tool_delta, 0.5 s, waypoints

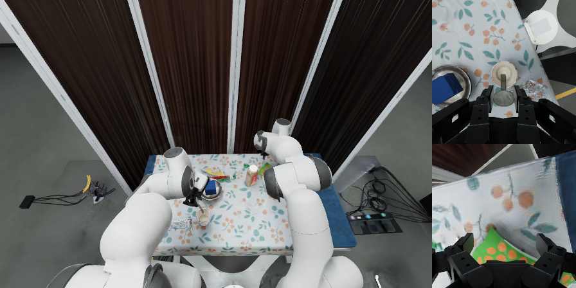R 339 1065 790, 0 100 0, 97 0 -24, 85. L -98 896 434, 19 98 -9, -41 -1 -91, 27. Camera 1124, -1 75 66, 100 1 0

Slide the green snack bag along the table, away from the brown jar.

R490499542500500499501 L488500557500500500473
